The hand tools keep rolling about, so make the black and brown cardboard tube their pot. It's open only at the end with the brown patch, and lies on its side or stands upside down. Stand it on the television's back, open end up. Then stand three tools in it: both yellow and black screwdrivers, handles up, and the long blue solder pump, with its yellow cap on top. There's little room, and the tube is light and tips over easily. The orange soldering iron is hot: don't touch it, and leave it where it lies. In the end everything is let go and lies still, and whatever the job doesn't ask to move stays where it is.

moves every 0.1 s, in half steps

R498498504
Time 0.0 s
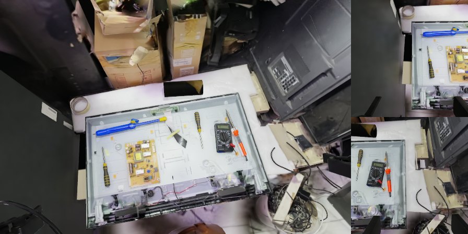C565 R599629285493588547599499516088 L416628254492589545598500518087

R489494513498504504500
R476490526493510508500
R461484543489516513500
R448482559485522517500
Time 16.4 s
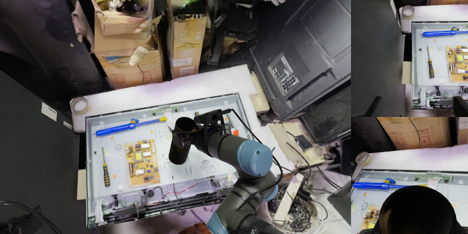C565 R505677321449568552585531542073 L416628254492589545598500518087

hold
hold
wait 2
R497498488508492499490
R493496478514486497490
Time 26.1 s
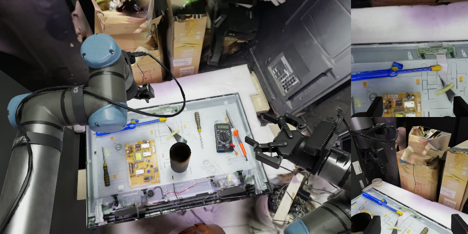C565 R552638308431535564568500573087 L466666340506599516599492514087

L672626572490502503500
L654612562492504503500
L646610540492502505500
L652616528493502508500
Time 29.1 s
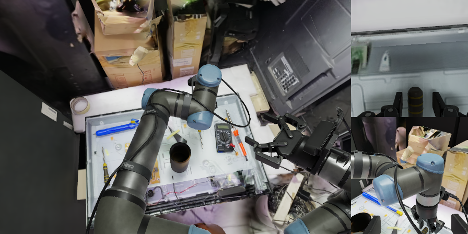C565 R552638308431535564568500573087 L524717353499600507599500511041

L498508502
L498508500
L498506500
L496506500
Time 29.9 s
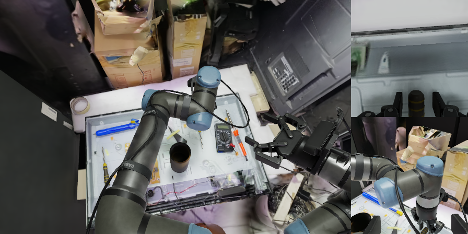C565 R552638308431535564568500573087 L524719353499600507599500511041

L498506500
L498508500
L498506500
L498504500
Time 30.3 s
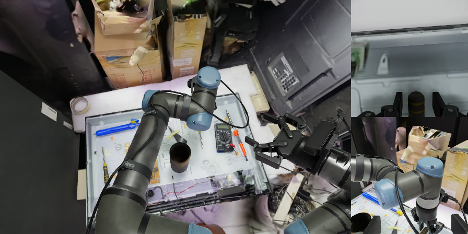C565 R552638308431535564568500573087 L524720353499600507599500511041

hold
hold
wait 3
L500500500500498500460
L500500500500498500460
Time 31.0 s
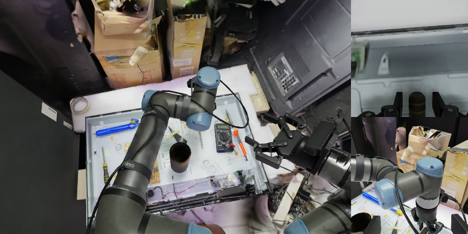C565 R552638308431535564568500573087 L524720353499600507599500511033

L500500500500498500460
L500500498500500500473
L502500498500500500480
L502500498500500500480
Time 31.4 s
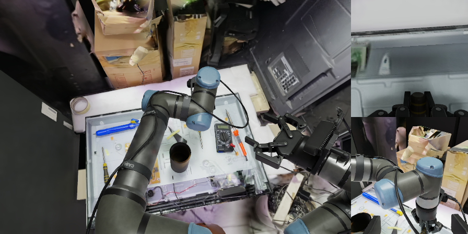C565 R552638308431535564568500573087 L523720353499600507599500512020

L500490498500500500480
L500480498
L502472498
L502464502
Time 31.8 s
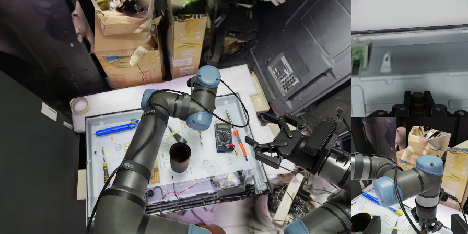C565 R552638308431535564568500573087 L523718353499600507599500512020

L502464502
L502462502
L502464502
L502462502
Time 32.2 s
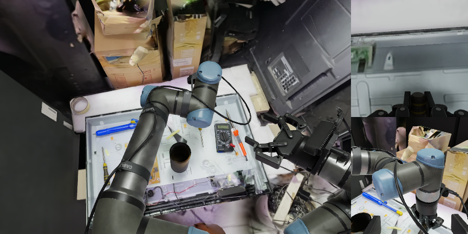C565 R552638308431535564568500573087 L523713353499600507599500512020

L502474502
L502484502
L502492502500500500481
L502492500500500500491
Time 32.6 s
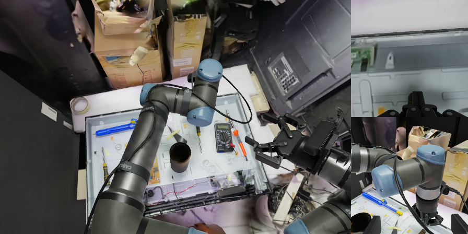C565 R552638308431535564568500573087 L523711353499600507599500512000

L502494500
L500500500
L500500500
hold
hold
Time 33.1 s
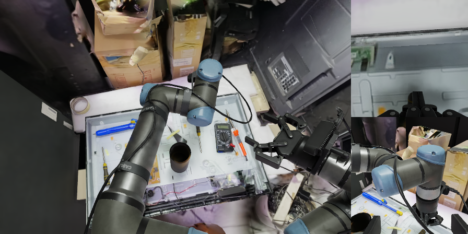C565 R552638308431535564568500573087 L523711353499600507599500512000

hold
hold
L500496500500500500540
L500496500500500500540
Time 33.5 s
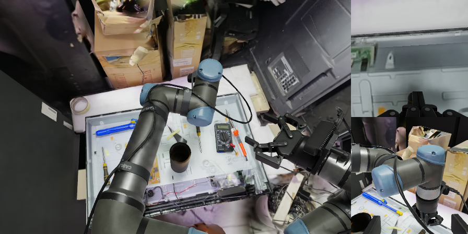C565 R552638308431535564568500573087 L523711353499600506599500512006

L500504496500500500540
L501512492500502500529
L501516490500502500517
L501514490500502500505
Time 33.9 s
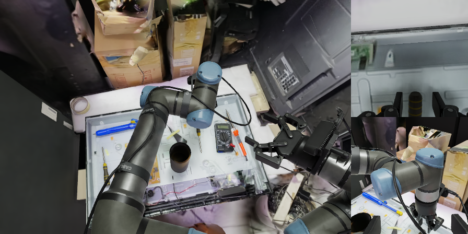C565 R552638308431535564568500573087 L523713352499600506599501511041

L501512492
L501512492
L502508494500502500500
L502506494
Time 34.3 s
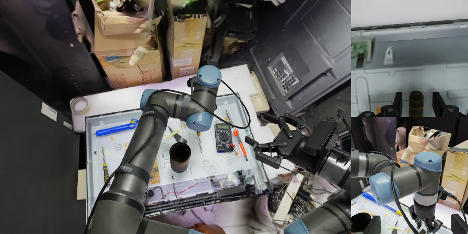C565 R552638308431535564568500573087 L523716350499600506599501511042

L502506494
L500508494
L500506494502502498500
L500504496
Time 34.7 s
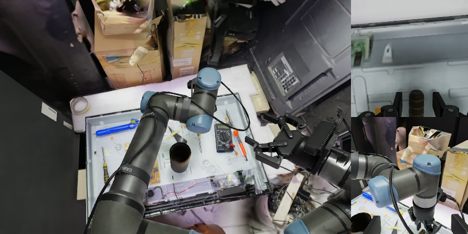C565 R552638308431535564568500573087 L523717349499600507600500510042

L500504496
L500504498
L500504496
L500502496
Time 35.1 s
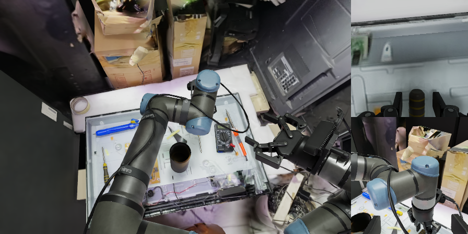C565 R552638308431535564568500573087 L523718349500600507600500509042

L500502496
L500502498
L502502498500502500500
L502502498
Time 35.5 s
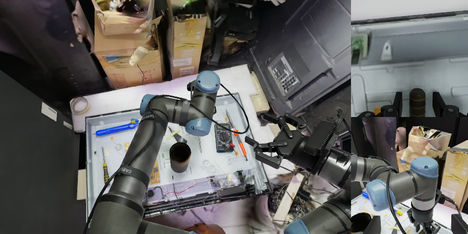C565 R552638308431535564568500573087 L523719348500600507600500509042

L502504496
L500504496
L500504496
L500502498
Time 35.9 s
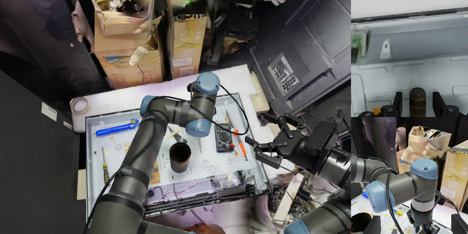C565 R552638308431535564568500573087 L523720348499600507600500509042

L502502498
hold
hold
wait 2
L500498500500500500460
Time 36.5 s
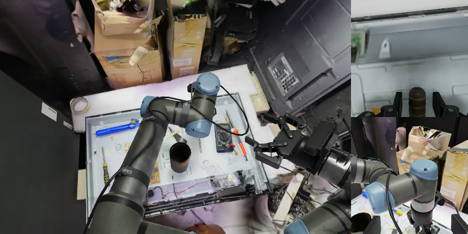C565 R552638308431535564568500573087 L523720347500600507600500509042

L500498500500500500460
L500498500500500500460
L500500500500500500473
L500498500500500500480
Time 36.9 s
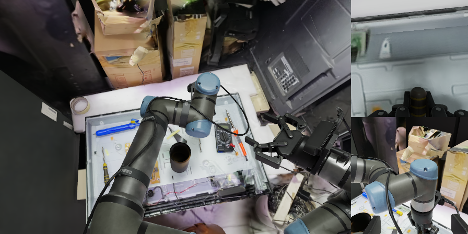C565 R552638308431535564568500573087 L523720347500600507600500509020

L500498500500500500479
L500488500500500500480
L500478500
L500470500
